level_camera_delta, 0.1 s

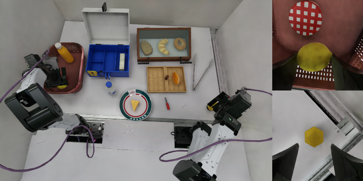R 468 733 153, 52 70 49, 69 0 -73, 66. L -437 774 297, -7 94 34, 99 1 17, 60. Camera 839, 1 95 31, 100 -2 0

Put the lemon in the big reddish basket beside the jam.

R500500500 L500521509505502500460
